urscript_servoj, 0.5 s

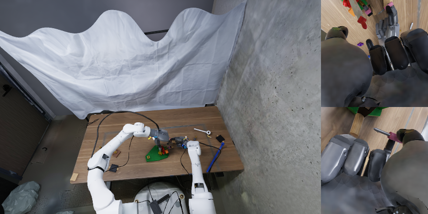R joints -46 -9 3 -106 -12 -67 39, 581 -132 109, 5 96 -27, -41 27 87, 8, tips -63 -156 216, -64 -172 217, -31 -144 124, -10 -148 121, 4 -150 111. L joints -11 33 62 -91 25 -45 -41, 466 -65 241, 7 1 -100, 36 -93 2, 43, tips -55 135 228, -53 189 229, -23 143 133, -4 147 129, 11 154 118. Camera -90 -40 1311, 67 -1 -75, -6 -100 -3
servoj([-0.7977, -0.1571, 0.0558, -1.8441, -0.2131, -1.1675, 0.6872]) # right
rq_move(233) # right
set_thumb([-0.063, -0.156, 0.216]) # right
set_index([-0.064, -0.172, 0.217]) # right
set_middle([-0.031, -0.144, 0.124]) # right
set_ring([-0.010, -0.148, 0.121]) # right
set_little([0.004, -0.150, 0.111]) # right
servoj([-0.1868, 0.5675, 1.0882, -1.5931, 0.4299, -0.7906, -0.7113]) # left
rq_move(137) # left
set_thumb([-0.055, 0.135, 0.228]) # left
set_index([-0.053, 0.189, 0.229]) # left
set_middle([-0.023, 0.143, 0.133]) # left
set_ring([-0.004, 0.147, 0.129]) # left
set_little([0.011, 0.154, 0.118]) # left

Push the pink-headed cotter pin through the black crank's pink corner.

servoj([-0.7688, -0.0587, 0.0862, -1.8365, -0.1996, -1.2695, 0.6510]) # right
rq_move(255) # right
set_ring([-0.010, -0.148, 0.122]) # right
rq_move(132) # left
set_thumb([-0.055, 0.135, 0.227]) # left
set_index([-0.053, 0.188, 0.228]) # left
set_little([0.011, 0.155, 0.117]) # left
